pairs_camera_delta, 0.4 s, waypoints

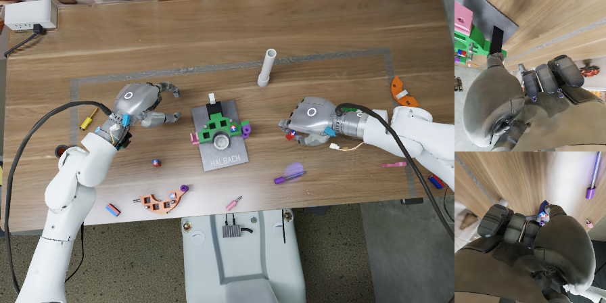R 177 -45 785, -4 16 99, 70 71 -9, 13, tips -50 -150 232, -51 -171 232, -27 -142 136, -6 -143 132, 16 -145 128. L -139 -126 785, 54 2 84, -9 -99 8, 41, tips -51 144 228, -50 194 228, -21 153 128, -1 156 123, 20 157 118. Camera 888, 0 -16 -99

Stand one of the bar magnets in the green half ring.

R: position x=-39 y=-6 z=-33 rotation rx=-0.9 ry=+0.5 rz=+5.4 grip=-13 index index_x=+0 index_y=+0 index_z=+0 | L: position x=-39 y=+9 z=+8 rotation rx=+0.7 ry=-6.2 rz=+6.2 grip=+2 thumb thumb_x=+0 thumb_y=+1 thumb_z=+0
